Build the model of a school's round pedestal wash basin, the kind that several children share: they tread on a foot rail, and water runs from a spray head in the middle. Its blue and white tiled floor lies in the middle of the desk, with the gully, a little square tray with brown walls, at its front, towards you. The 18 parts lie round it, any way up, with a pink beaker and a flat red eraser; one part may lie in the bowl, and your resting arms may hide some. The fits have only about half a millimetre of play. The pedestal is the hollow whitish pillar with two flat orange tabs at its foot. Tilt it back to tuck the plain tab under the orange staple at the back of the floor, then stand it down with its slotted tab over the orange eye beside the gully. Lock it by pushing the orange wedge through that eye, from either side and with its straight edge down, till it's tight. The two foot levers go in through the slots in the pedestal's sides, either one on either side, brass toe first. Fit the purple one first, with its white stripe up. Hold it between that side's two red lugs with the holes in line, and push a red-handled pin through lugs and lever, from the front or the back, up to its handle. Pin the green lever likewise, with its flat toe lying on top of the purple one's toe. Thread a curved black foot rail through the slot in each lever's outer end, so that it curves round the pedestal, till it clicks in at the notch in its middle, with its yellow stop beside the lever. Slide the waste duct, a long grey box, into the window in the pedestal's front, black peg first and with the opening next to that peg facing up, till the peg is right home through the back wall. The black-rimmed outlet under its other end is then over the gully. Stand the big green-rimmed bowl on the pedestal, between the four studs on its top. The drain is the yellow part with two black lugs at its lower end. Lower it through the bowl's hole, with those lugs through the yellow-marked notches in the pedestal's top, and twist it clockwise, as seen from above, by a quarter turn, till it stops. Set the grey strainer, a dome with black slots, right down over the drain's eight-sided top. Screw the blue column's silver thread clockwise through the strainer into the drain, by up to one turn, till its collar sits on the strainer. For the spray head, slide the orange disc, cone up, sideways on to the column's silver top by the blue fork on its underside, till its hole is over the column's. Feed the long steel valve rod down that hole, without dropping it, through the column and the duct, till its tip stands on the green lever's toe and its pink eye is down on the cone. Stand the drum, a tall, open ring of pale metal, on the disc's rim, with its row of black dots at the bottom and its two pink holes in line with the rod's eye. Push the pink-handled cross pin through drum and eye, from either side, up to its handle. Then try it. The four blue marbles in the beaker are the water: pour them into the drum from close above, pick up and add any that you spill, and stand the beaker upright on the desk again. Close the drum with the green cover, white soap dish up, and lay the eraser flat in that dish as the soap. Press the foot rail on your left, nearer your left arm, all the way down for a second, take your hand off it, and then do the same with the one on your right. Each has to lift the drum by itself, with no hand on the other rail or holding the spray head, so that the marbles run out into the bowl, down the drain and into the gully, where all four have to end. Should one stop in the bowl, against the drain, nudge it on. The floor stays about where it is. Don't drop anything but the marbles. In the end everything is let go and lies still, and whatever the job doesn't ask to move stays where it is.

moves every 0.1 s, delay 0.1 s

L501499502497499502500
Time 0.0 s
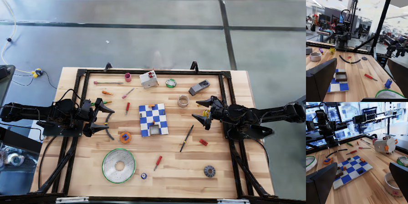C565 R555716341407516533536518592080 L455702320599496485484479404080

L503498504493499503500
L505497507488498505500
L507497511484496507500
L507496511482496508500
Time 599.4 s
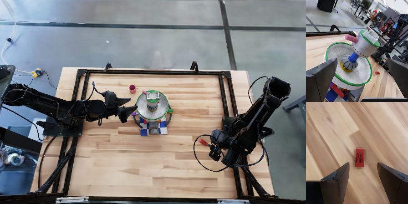C565 R578745305457587525554502584042 L480699340587524543549447430079

R502503498
R503503497500502500500
R503503498
R501502499
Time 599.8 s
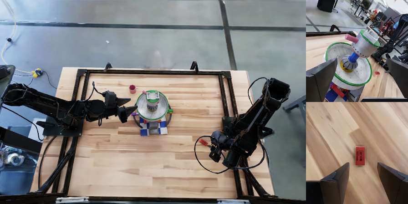C565 R579746304458587527555501583042 L480699340587524543549447430079

hold
hold
hold
hold
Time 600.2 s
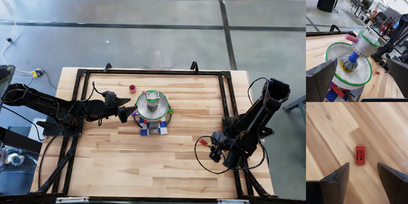C565 R579746304458587527555501583042 L480699340587524543549447430079

hold
R499503501
R497505501
R495506502
R495507502
R495507502
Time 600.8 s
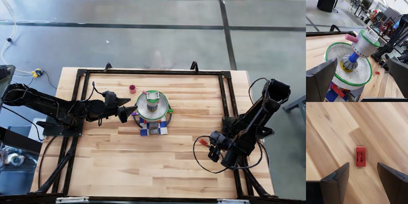C565 R578749305458587527555501583042 L480699340587524543549447430079

R496507502500501501500
R496507502
R496505502
R497504502
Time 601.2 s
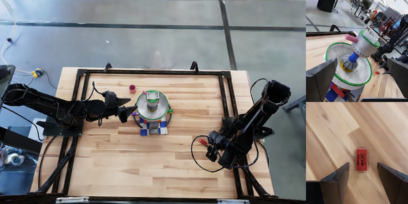C565 R576751305457586527556502583042 L480699340587524543549447430079

R497503501
R497504501
R498504501
R498503501
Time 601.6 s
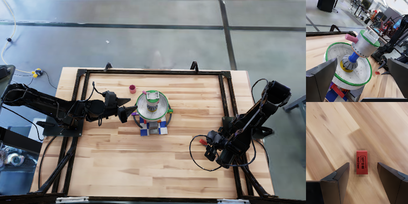C565 R575753306457586527556502583042 L480699340587524543549447430079

R498504502
R498504501
R498504501
R498502500
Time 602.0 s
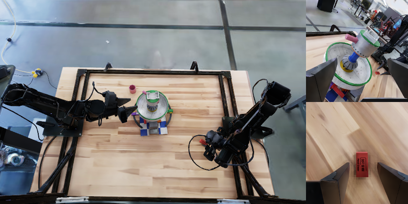C565 R575754306457586527556502583042 L480699340587524543549447430079

R498503501
R498504501
R498503501
R499503501
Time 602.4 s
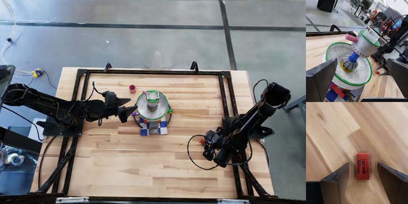C565 R574755307457586527556502583042 L480699340587524543549447430079

R499504501
R499503501
R499501500500500500460
R500500500501500500460
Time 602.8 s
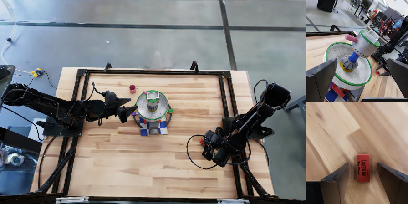C565 R574756307457586527556502583029 L480699340587524543549447430079

R500500500500500500471
R500499500500500500481
R500500500500500500481
R500500499500500500481
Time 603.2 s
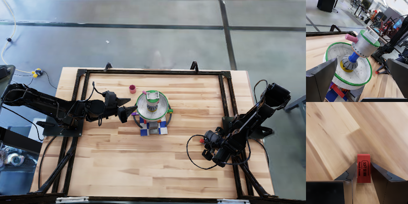C565 R574756307458586527556501583019 L480699340587524543549447430079

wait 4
R500494500
R500488500
R497478498500499499490
R495470497
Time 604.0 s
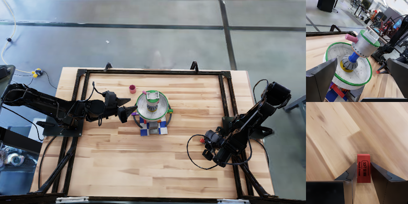C565 R573752307458586527556501583019 L480699340587524543549447430079

R487471492499497496490
R481477489499496494490
R473477487499494494490
R470476488499494494490
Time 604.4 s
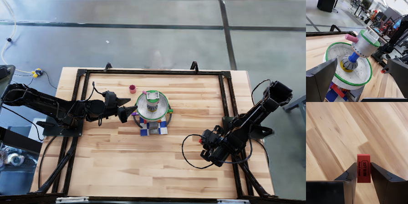C565 R566742303462589524552499585019 L480699340587524543549447430079

R466474490498493494490
R464472492497493494490
R463472495497493496490
R463472499497492497490
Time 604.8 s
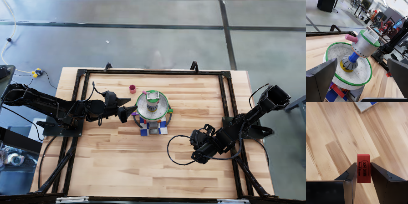C565 R552731300468593517543498590019 L480699340587524543549447430079

R463472502497492498490
R463471505498492498490
R463472508498492499490
R464472510497492500490
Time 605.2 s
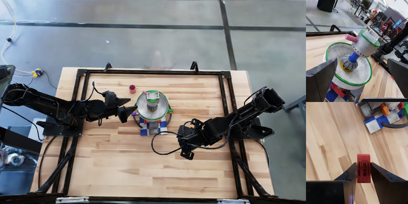C565 R537720302469594510533501594019 L480699340587524543549447430079

R465472514497492501490
R466472516498492501490
R468474520499492502490
R469474522499491503490
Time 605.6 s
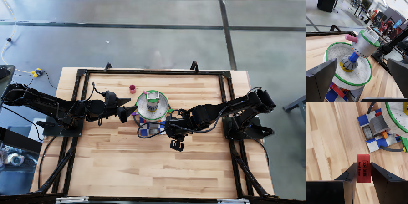C565 R523709309467594504523504597019 L480699340587524543549447430079

R470474525499491503490
R471474527499491504490
R474475529500491504490
R476475531500492505490
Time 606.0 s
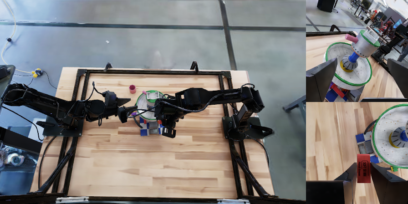C565 R512699321462592498510506599019 L480699340587524543549447430079

R484482524500494504490
R491490516500496502490
R494494510501497502490
R494493512501497502490
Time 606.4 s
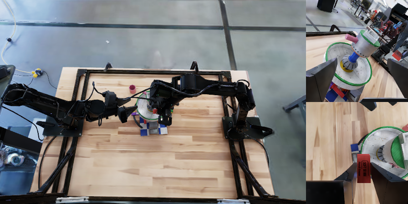C565 R507694329458591496504506600019 L480699340587524543549447430079

R494493512501497502490
R494493511500497502490
R494494512500498502490
R495493513501498502490
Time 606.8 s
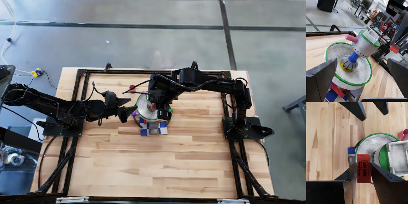C565 R505691333456590495500506600019 L480699340587524543549447430079

R495494513501497502490
R495493513501497503490
R496496510501498502490
R497497510501498501490
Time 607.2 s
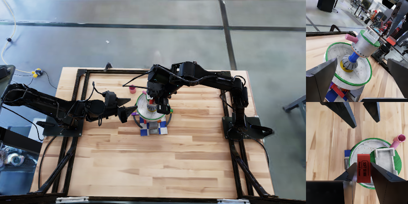C565 R503689339453588495497504600019 L480699340587524543549447430079

R497497510501498502490
R498497510501498502490
R498497509501498502490
R498496507
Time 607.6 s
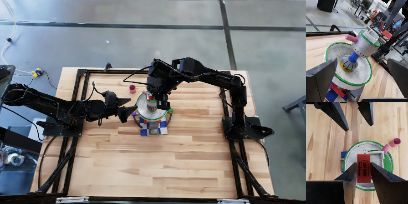C565 R502688342451587494494503600019 L480699340587524543549447430079

R498498506500498501490
R499499506
R499500506501498501490
R499501506
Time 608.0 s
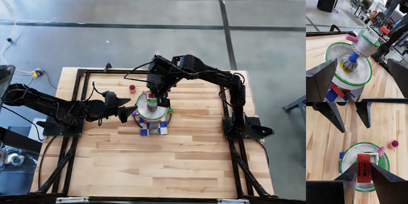C565 R502688345451587494492502600019 L480699340587524543549447430079

R499500505
R499500505500499501490
R500502504
R500503503
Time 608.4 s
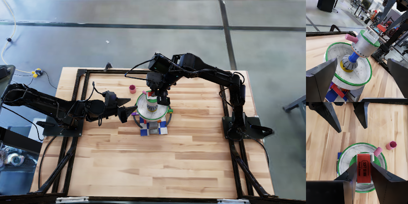C565 R502688347450586494490502600019 L480699340587524543549447430079

R500504503
R501504503
R501503502501499501490
R500504501
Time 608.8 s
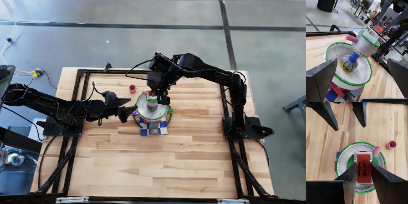C565 R502689348449586494490502600019 L480699340587524543549447430079

R500504500
R500504500
R500504500
R500503500
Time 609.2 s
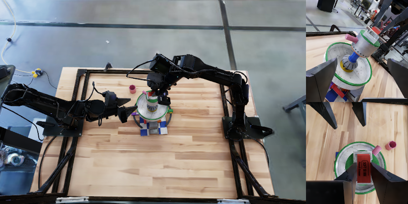C565 R502691348449586494490501599019 L480699340587524543549447430079

R500501500
hold
hold
hold
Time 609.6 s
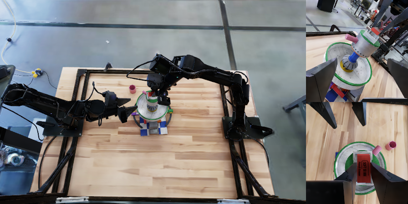C565 R502691348449586494490501599019 L480699340587524543549447430079

hold
R500502500500500499490
R500504500
R501504501500500498490
R500503500
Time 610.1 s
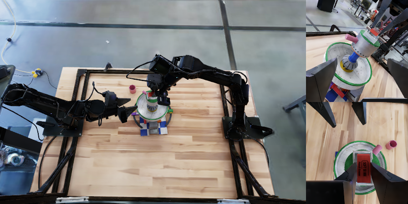C565 R502692348450586494490501599019 L480699340587524543549447430079

R500504500500500498490
R500503500
R499503500
R500504500
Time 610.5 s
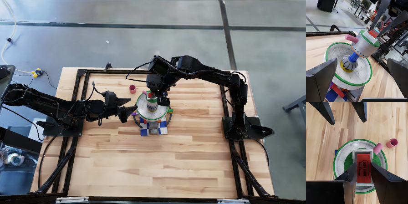C565 R502693348452587494490501599019 L480699340587524543549447430079

R500505500
R500504500
hold
hold
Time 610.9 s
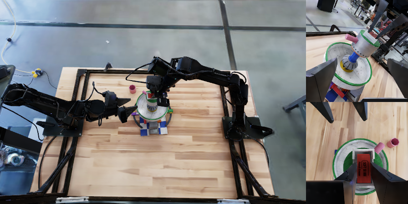C565 R502695348452587494490501599019 L480699340587524543549447430079

hold
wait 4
R500501500500500500514 L499504501502503503500
R500500499500500500509 L499510501503505506500
R501500500500500500507 L498513501504507507500
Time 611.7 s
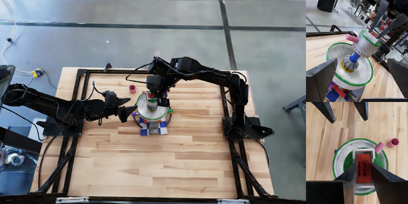C565 R502695348452587494489501599028 L480700341588526540548450428079

L498515501504508508500
L498516503505508508500
L498511501504506506500
R501497500 L498511501503505506500
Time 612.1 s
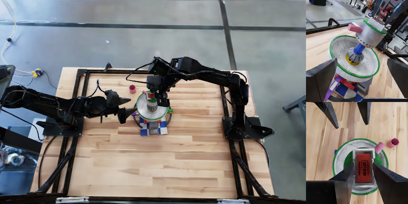C565 R502695348452587494489501599028 L479706342588533533545460420079

R503494500 L498513502504506507500
R503493501 L498516502505508508500
R502495500 L498513501504506506500
R505493501 L498510501503505506500
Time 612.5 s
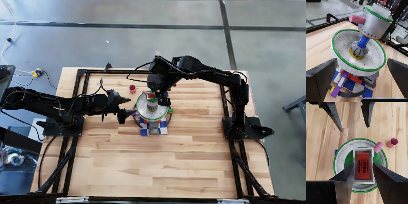C565 R503693348451587494490501599028 L478711342588539527541468414079

R508491501 L498512502503505506500
R510488501 L498512502503506507500
R509488501 L498512501503506507500
R506492501 L499509501502504505500
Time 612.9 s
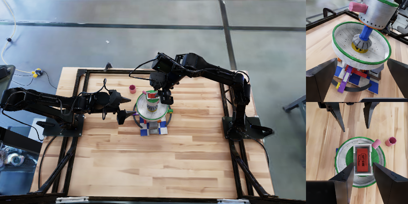C565 R506689348452587494490501599028 L477715343586546523537475411079

R508499502500500501500 L499510501503504505460
R512502502500500502500 L498512502504506506460
R514504502500500502500 L498514502504507507467
R512502502500500502500 L498512501503506506487
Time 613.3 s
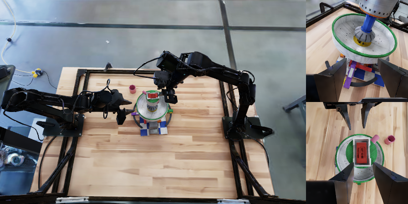C565 R511689349450586494490501599028 L477720343584551519532482407039

R511505502499500502500 L498511501503505506500
R511507501499500502500 L498510502503505506500
R511509501500500503500 L498511502503506506500
R512509502 L498511501503506506500
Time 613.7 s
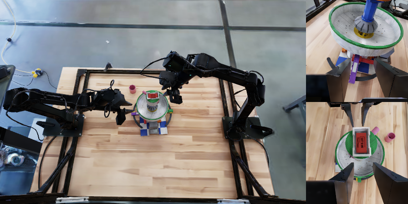C565 R515691349447585493490502599028 L476724344581557515526488404036

R511509502500500502500 L498510501503505505500
R510510501 L499509502503504505500
R509511501500499502500 L499509502503504505500
R509512502500499502500 L498509501502504505500
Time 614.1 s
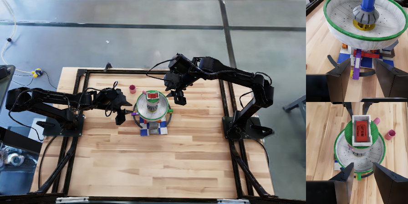C565 R519695350445583493490501599028 L476728345577562513521494402036

R508512501500500502500 L499508501502504504500
R508512501499500502500 L499509501503504504500
R508511501 L499508501503504504500
R508512501500500502500 L499507502502503503500
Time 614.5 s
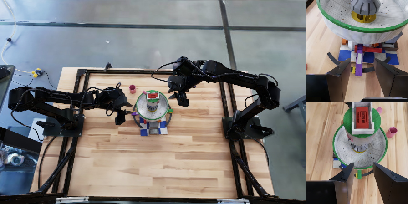C565 R523700351443582492490502599028 L475731345574566511515499401036

R506513500500500502500 L500507501501502503500
R506514500500500502500 L500508501501502502500
R506513500500500502500 L501508501501502502500
R506513501500500502500 L500508501501502502500
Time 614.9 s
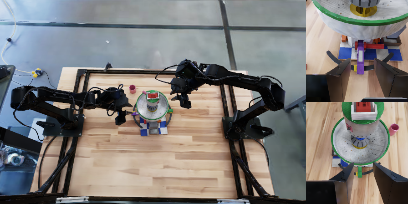C565 R526705350441580493490502599028 L475734345573568509512500401036

R506514501500500502500 L500508501501502502500
R505514501500500502506 L501507501
R504514500500500502506 L501506501
R504514500500500502500 L501506500
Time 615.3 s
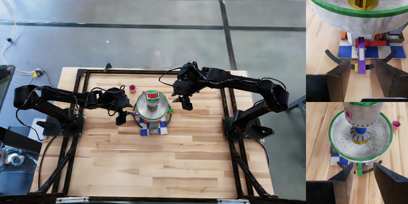C565 R528710351438579493490501599033 L475737346572569509510501401036

R504514500500500503500 L501507500
R504515501 L501506500
R503514500499500502500 L501506500
R503514500 L501506500
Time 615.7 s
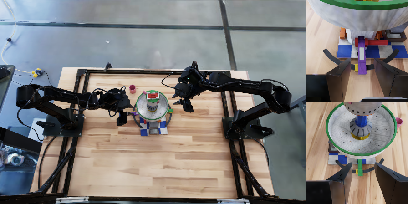C565 R529716351436577492490501599033 L476739346572569508510501401036

R502514499500500502500 L501506500
R502514500500499503500 L501505500
R502515500 L501505500
R502515500500500502500 L501505501
